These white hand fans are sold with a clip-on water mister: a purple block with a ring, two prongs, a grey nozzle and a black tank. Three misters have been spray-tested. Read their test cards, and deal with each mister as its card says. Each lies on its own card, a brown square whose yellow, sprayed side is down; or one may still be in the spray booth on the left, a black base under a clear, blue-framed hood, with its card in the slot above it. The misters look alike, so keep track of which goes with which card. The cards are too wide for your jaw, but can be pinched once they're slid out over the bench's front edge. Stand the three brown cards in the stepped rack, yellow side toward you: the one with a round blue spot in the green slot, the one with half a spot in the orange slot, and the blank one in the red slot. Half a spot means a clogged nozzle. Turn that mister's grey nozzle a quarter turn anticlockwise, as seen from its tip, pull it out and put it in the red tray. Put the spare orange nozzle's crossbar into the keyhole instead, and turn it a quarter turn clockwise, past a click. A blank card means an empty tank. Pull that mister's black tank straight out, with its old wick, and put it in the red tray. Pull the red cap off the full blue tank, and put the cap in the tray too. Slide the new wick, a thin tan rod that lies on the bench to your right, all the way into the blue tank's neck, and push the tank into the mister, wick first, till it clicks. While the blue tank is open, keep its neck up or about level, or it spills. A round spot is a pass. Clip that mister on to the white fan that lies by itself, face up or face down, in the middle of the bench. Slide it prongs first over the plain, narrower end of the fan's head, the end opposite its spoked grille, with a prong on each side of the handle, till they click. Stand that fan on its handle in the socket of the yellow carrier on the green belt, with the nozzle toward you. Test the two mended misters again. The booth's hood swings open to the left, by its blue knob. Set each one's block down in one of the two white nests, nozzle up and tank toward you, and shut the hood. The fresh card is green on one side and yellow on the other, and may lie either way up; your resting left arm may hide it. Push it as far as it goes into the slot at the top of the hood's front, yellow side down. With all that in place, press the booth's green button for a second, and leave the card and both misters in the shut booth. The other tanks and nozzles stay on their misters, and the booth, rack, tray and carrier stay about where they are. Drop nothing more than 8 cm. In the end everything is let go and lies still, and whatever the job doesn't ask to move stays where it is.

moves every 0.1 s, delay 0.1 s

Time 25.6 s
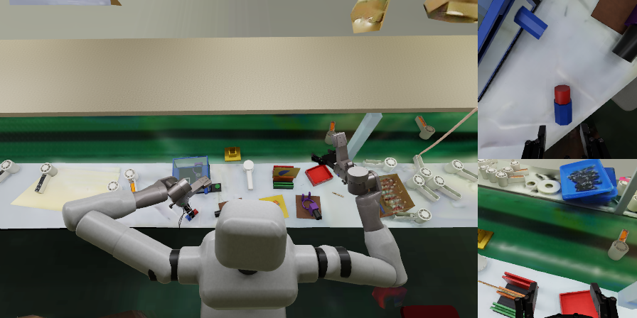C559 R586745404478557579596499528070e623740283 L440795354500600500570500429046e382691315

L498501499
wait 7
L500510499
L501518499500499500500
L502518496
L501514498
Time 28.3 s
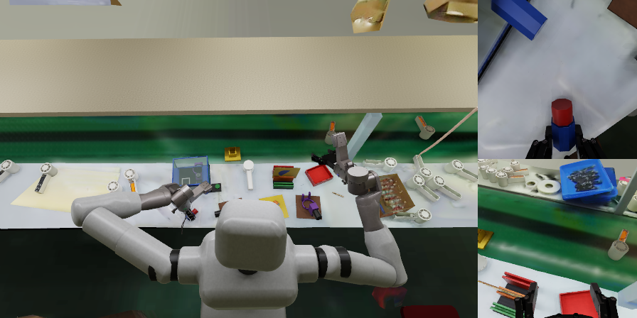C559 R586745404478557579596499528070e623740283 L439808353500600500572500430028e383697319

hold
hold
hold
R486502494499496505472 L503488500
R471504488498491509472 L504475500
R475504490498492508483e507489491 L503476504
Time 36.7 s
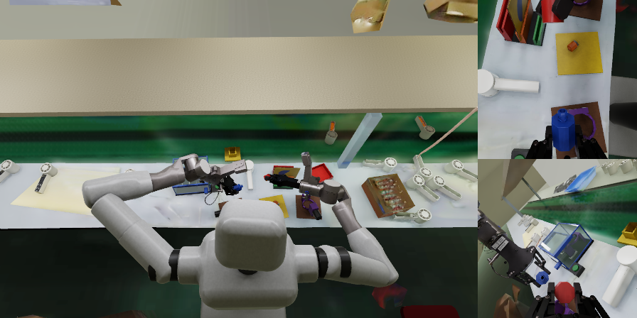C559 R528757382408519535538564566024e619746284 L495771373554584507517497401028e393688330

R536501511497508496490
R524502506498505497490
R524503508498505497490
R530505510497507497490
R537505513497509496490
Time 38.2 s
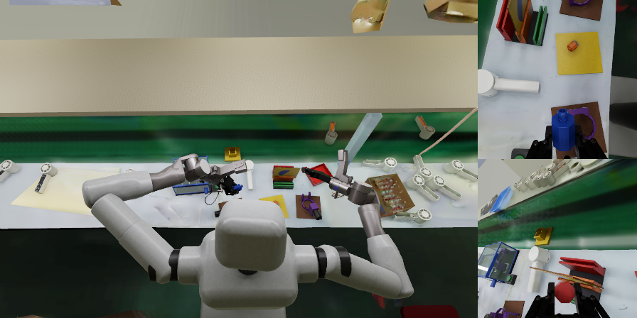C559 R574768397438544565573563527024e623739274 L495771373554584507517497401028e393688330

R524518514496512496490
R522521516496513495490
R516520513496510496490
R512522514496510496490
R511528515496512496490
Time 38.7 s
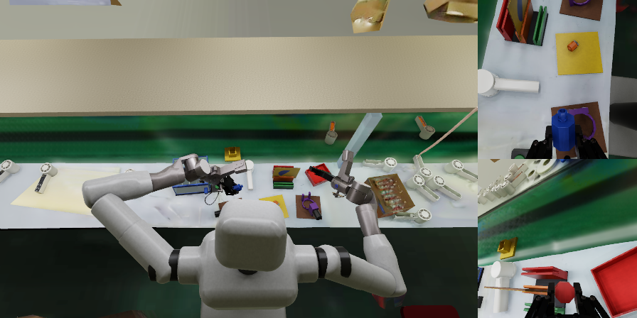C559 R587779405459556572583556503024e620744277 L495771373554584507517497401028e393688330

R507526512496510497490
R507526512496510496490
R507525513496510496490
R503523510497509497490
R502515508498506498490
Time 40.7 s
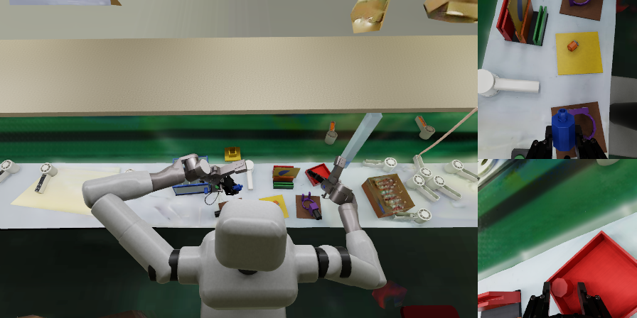C559 R591803411479565573585549481036e612753283 L495771373554584507517497401028e393688330

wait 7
R501483497
R502464494
R508467493500495496478
R511481491498490493478
R515494490496487491486
R516498490496486491500
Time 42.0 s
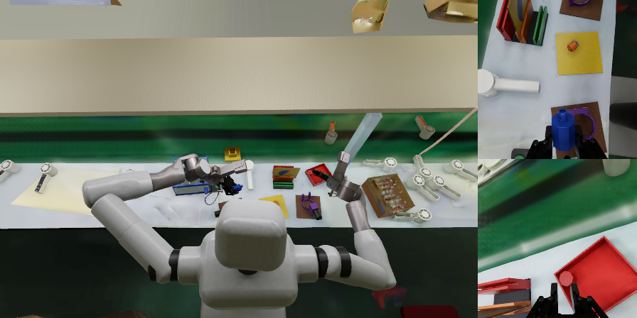C559 R593791407474569568590543491015e619745282 L495771373554584507517497401028e393688330

R518502489495486490500
R517502489495485490500
R517501490495485490500
R518501490495486490500
R518500490495486490500
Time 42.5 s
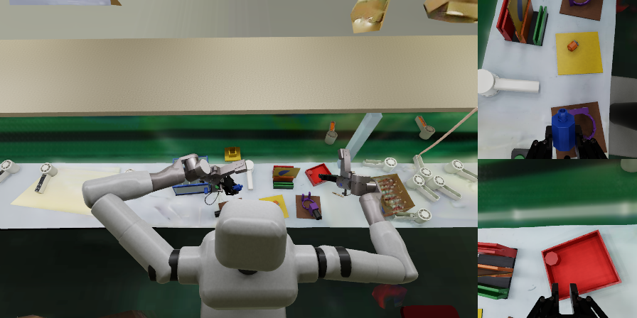C559 R600793401469578554595529512015e627732285 L495771373554584507517497401028e393688330

R517500490495485490500
R517500490495485490500
R517499491495485490500
R517498492496485490500
R516498492496486491500
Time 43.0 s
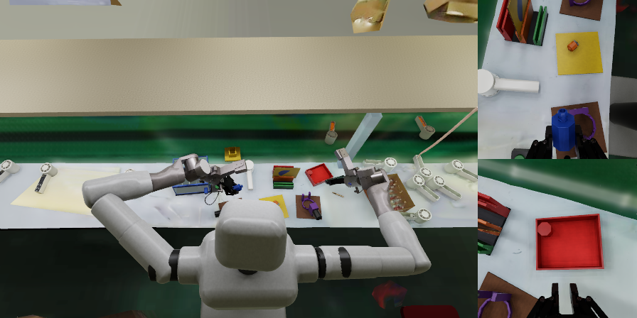C559 R607794394471588536592515537015e631721291 L495771373554584507517497401028e393688330

R515498492496486491500
R514498493497485491500
R514498493497485491500
R515498492496485491500
R514498492496485491500
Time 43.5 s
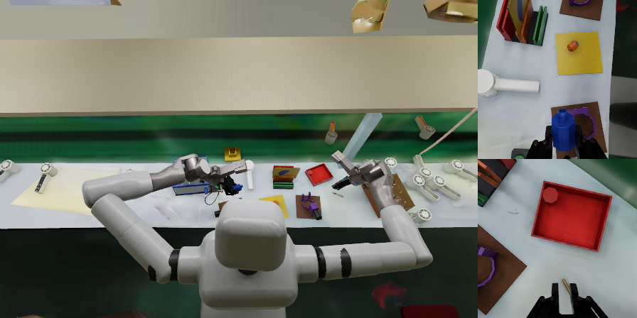C559 R615794387478596520579505561015e632717294 L495771373554584507517497401028e393688330

R513499492496485491500
R512500492496485492500
R513500492496485492500
R513499492496486492500
R510499493496488493500
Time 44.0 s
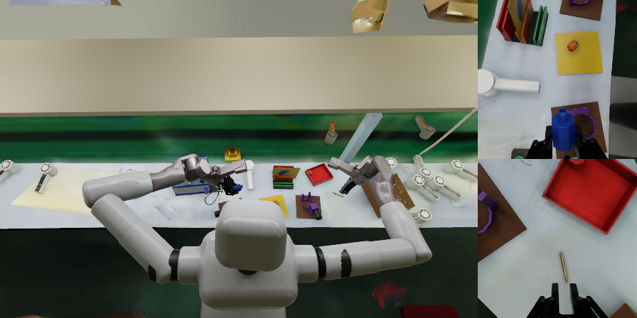C559 R622795381491599506559500580015e631716297 L495771373554584507517497401028e393688330

R507500496497491495500
R503503498499494497500e501493503
R502505499500496498500e501492502
R505504499500496497500
R504505500500497498500
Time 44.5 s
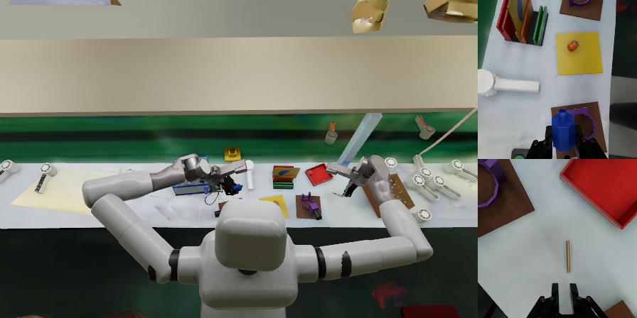C559 R625796378497600501548500587015e631715298 L495771373554584507517497401028e393688330

R503506500499497498500
R503506500499497498500
R500503500
hold
hold
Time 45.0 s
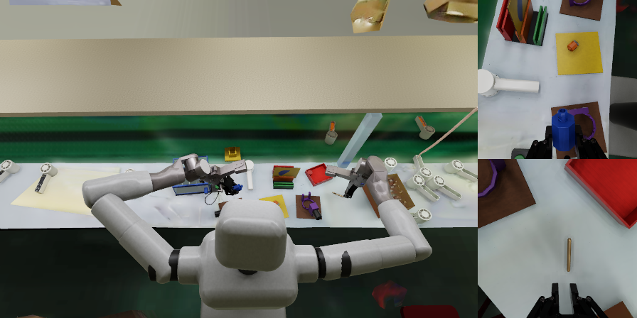C559 R626798378500600500545500589015e631716299 L495771373554584507517497401028e393688330

hold
R501510504
R502517506500498500500
R502519505
R501514503
R500512501
R500511501
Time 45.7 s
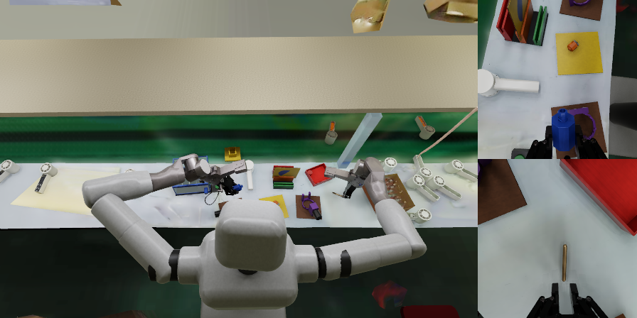C559 R627805380500600500543500590015e630718302 L495771373554584507517497401028e393688330

R500510500e500497503
R500508500e500495503
R502505501
R501503502
R500503501
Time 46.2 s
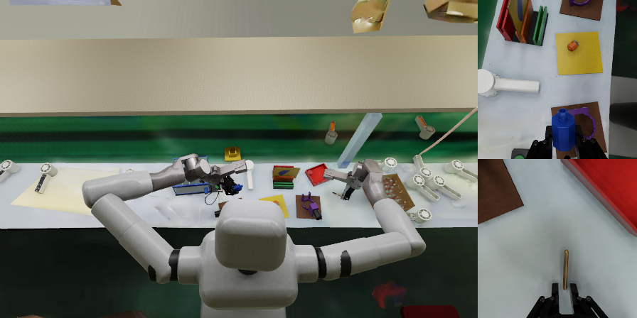C559 R628809380500600499543500590015e630718303 L495771373554584507517497401028e393688330

R499503501
R499503500
R499504500
R499504500
R499504500500500500487
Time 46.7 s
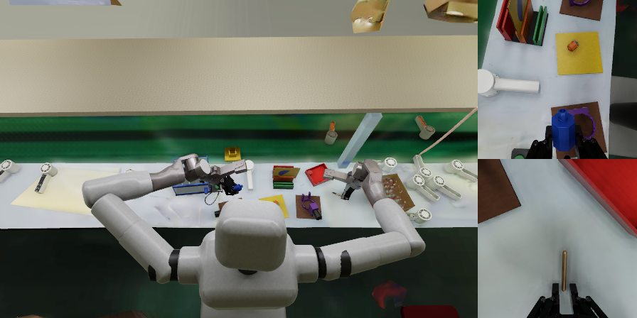C559 R628810380500600500543500590013e629718303 L495771373554584507517497401028e393688330

R499504499500500500487e500496502
R499502499500499500495e501496501
R499502499
R499502499
R499502499
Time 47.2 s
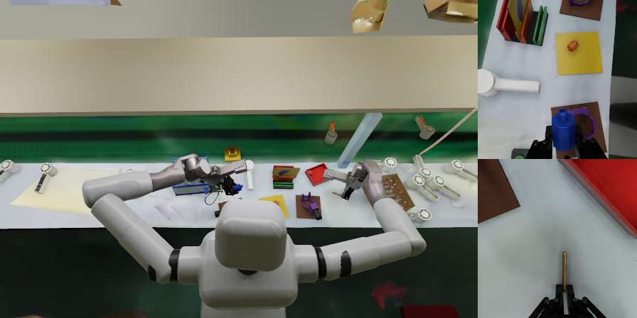C559 R628810380500600500543499590005e630717303 L495771373554584507517497401028e393688330

R499502499
R499502499
R499502499
R499502499
R499502499
R499502499
R499502499
R499502499
R499502499
R499502499
R499502499
R499502499
R499502499
R498487500 L496504508494496500490
R497472501 L492509516488491500490
R500476504 L494507514492494500490
R493481515505496499496 L496505511494495500490
R484481521507492498496 L495506512491494500490
R478478524508490498496 L494508514490493500490
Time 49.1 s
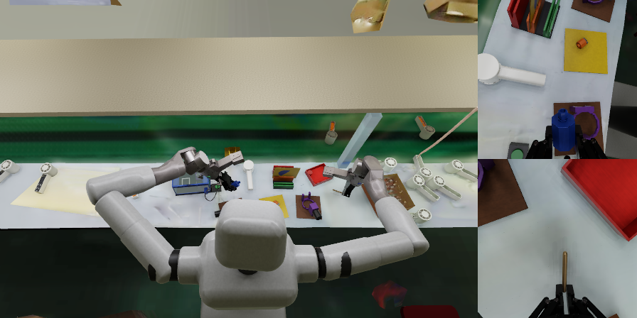C559 R625802382502600502539497592005e630715303 L492774379553585500527483405028e395689333

R478478525509490497496 L494508514491493500490
R478478526509490497496 L494508513491493500490
R477478527508490498496 L493508514491493500490
R476478526508490498496e497494510 L493508514490493500490
R475478525508490498496e498493510 L493508514490492500490
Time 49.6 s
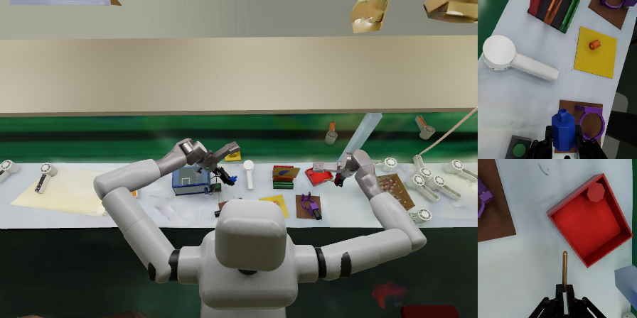C559 R615793394506599516521483596005e629715306 L489777386554584493539468414028e400691337

R476479524508490497496 L493509514490492500490e509510510
R474480524509490497496 L493509514490493500490
R472482522509489498496 L495508515491493500490
R472483520508490498496 L495507514491493500490
R471484519508490499496 L497505507494496500490
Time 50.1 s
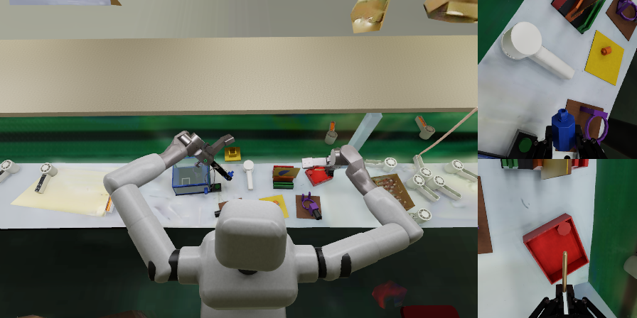C559 R602784406507595531502469595005e628714310 L486781393555582485550454427028e405694342

R469484519509490500496 L499504503
R470485518509490500496
R468486517508490500496
R467486516508490500496e496497510
R466486516509490501496e496497509 Le502494501
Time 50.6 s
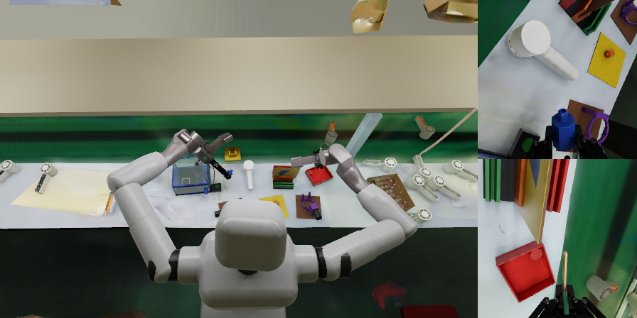C559 R587778415502590544484456589005e626715314 L485782395555582484552451429028e407695343

R480490509505494500496 Le503493501
R479492508505494500496
R471491511507492500496
R464490512508490500496
R478493507505494500496
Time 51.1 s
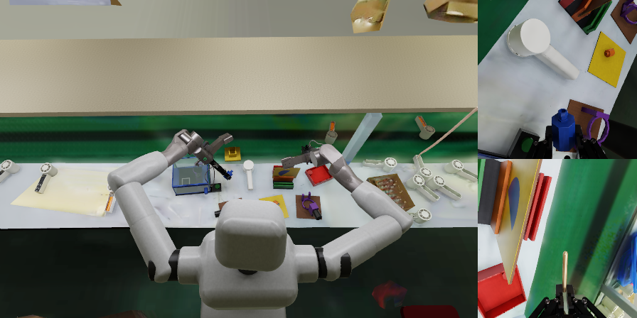C559 R572773421494583556471445578005e624715319 L485782394555582483552451430028e408693344

R478494505505494500496
R471493507507491500496
R463493506508489500496
R464495504508490501496
R462497502507490502496 Le502494500
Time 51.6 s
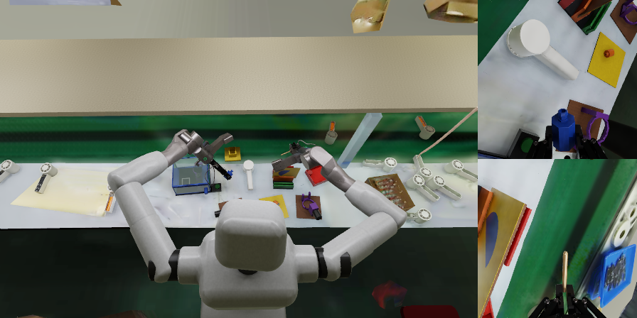C559 R559770425486576563460438567005e621717322 L485782394555582483551451429028e408693344

R463498501507490502496 Le502494500
R462498499507490502496
R463499497507490502496
R462500496507489502496
R477500497504494501496
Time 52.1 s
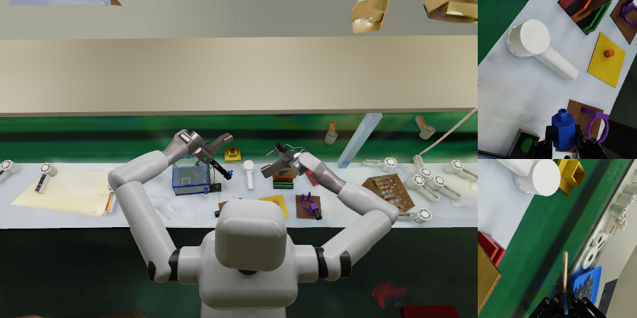C559 R540769425472567569451428550005e618720325 L485782394555582483551451430028e409692344

R477501496504494501496
R470499497506492502496
R463502493506490502496
R476501496504494502496e494511502
R476501496504494502496e493511502
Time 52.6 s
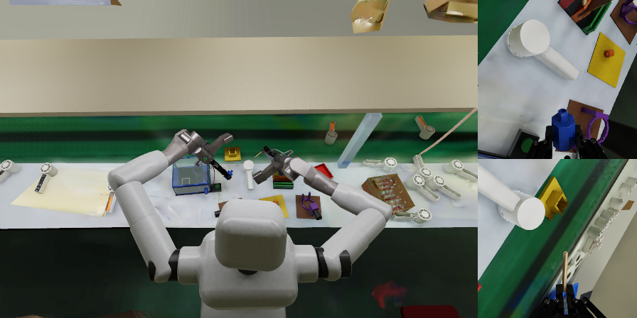C559 R525770424461559570447423536005e615723328 L485782394555582483551451430028e409692344

R470500496507492502496
R464501494507490502496
R477503496503494501496
R481502494503496501496
R479502492504496501496 Le502495500
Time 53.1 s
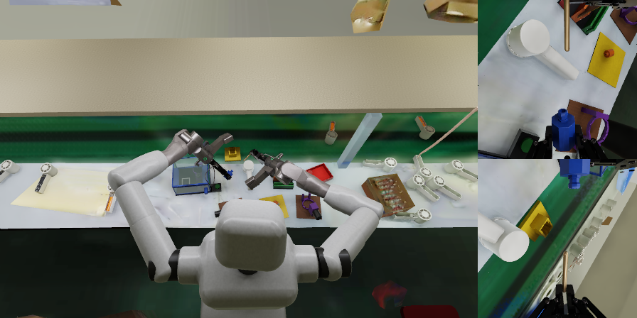C559 R512771422451552570445419521005e611728330 L485782394555582483551451430028e409692344

R479504489502496501496 Le502495500
R485501493
R490501494
R492502493
R493503492
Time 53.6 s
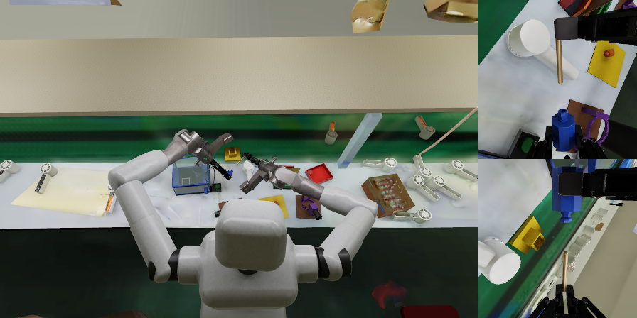C559 R503772418447549569445418517005e608730332 L485782394555582483551451429028e409691344

R495502494
R496501495
R496501495
R495501495
R496502495
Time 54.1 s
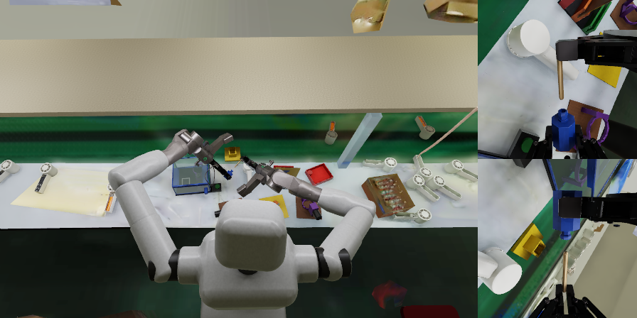C559 R501773414447550569445418517005e607731332 L485782394555582483551451429028e409691344

R498501498
hold
hold
R501499501
R501499501
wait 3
R500499499502500499496
R499498497503501499496
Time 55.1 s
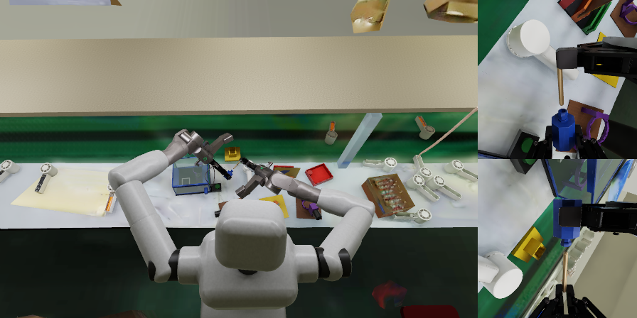C559 R500773414448549570445418516005e607731332 L485782394555582483551451429028e409691344

R498500496
R498501497
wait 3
R500501499
R499502499
R499502498500499499496
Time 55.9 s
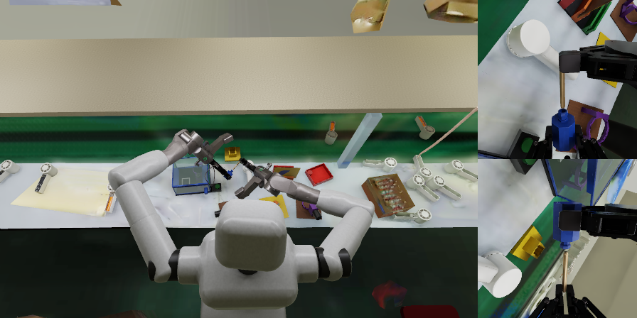C559 R499774412449548571444418515005e606732332 L485782394555582483551451429028e409691344

R498501498
R498501498
R497500497
R496501497
R496502496
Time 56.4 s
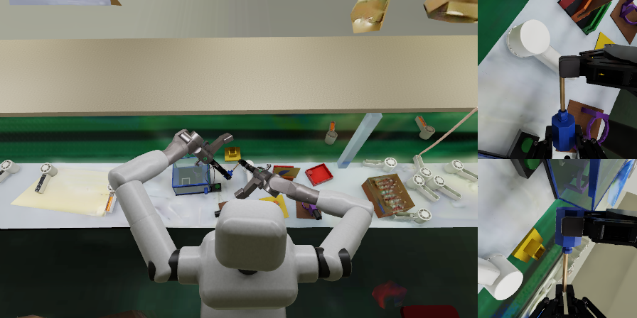C559 R498774411448549570443419515005e606732332 L485782394555582483551451429028e409691344

R498501497
hold
hold
hold
R496502496
R492504491
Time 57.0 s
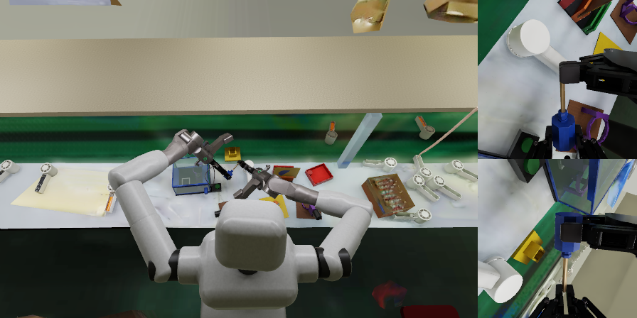C559 R497775410448549571443419515005e606733332 L485782394555582483551451430028e409691344

R490505488
R491505490
R493504492499500501496
R496503495
R496502496
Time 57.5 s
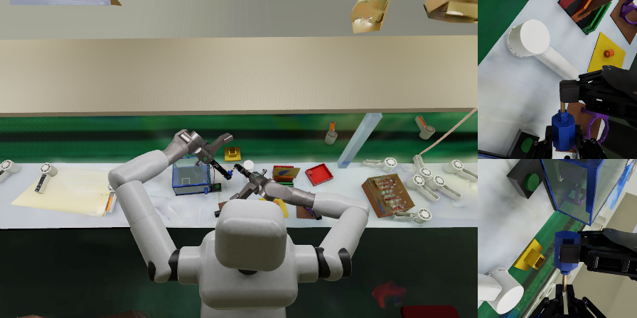C559 R494776406448549570444419515005e604734333 L485782394555582483551451430028e409691344

R496502495
R495503494
R495503494
R496502495
R498501497
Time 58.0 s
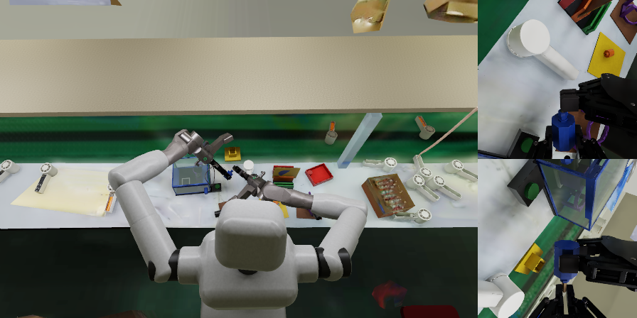C559 R492777404448549570444418515005e603735333 L485782394555582483551451430028e409691344

R498501498
R498501498
R498501498
R499501499
R499501499
R499501499
R499501499
R499501499
R499501499
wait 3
R499500499500500500514
R499500499500500500514
R500500499500500500511
R502498502
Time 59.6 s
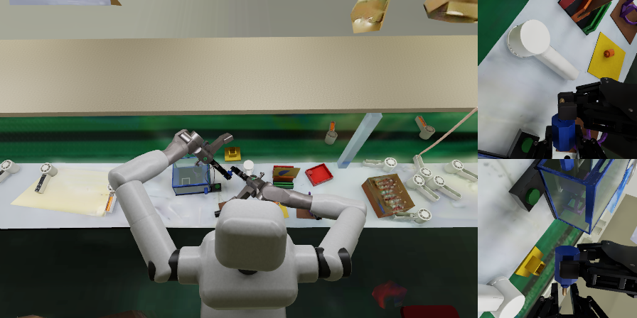C559 R491778403448549570444418515018e602736333 L485782394555582483551451429028e409691344

R502498503
R502498503
R503498503
R503498503
R502498503
R503498503
R503498503
R503498503
R503498504
R503498504
R502498503
R502498503
R502498503
R502498503
R502498503
R502498503
R501498502
R501498502
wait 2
R512491498 L500503498503505503490
R524483494 L500507497505510506490
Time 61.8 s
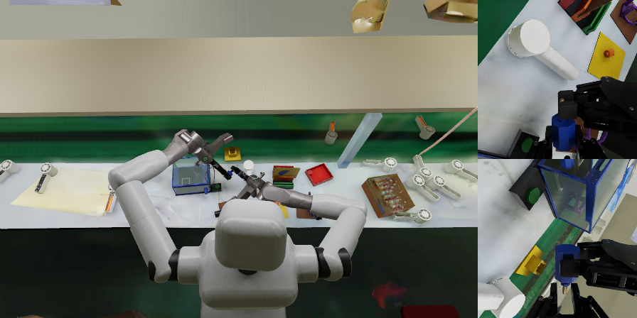C559 R492777403448549570444418515018e603735332 L485782394554583484551452428028e410691344

R524483494 L501507497504510505490
R526487501 L500507498504509505490
R530489508 L499508499505510506490
R535488512 L500507497505511506490
R521491507 L500505497503506504490e503502502
